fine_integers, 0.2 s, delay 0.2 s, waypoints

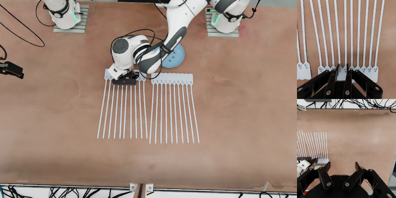R 579 -482 409, -9 0 -100, -3 -100 1, 89. L 417 -95 29, 1 -1 -100, -1 -100 1, 28. Camera 860 20 1022, -31 1 -95, -2 100 1
57907,-48189,40866,31341,-545,-1420,8880,41660,-9522,2864,31320,-165,102,2799

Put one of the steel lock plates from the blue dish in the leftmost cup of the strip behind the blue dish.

57908,-48185,40874,31342,-545,-1419,8880,31045,2740,6930,31446,-105,-116,2684
